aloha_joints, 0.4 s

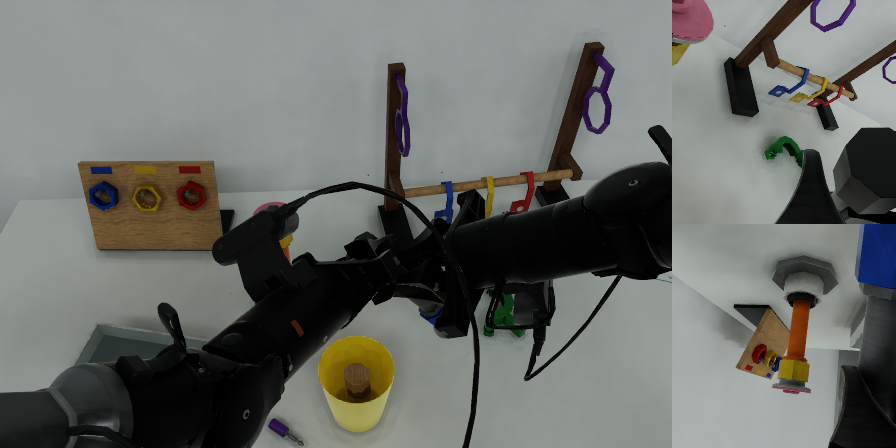R joints 25 104 -62 70 34 71, 358 -17 151, 29 72 -62, -95 27 -14, 22. L joints -43 96 -43 -21 -30 -34, 359 17 175, 79 -50 -34, -16 -72 68, 51. Camera 10 33 579, 70 2 -71, -1 -100 -4
[-0.750, 1.671, -0.748, -0.358, -0.532, -0.587, 0.51, 0.434, 1.809, -1.081, 1.228, 0.591, 1.233, 0.22]

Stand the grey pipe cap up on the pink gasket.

[-0.750, 1.673, -0.761, -0.359, -0.527, -0.589, 0.43, 0.434, 1.809, -1.081, 1.228, 0.591, 1.233, 0.00]
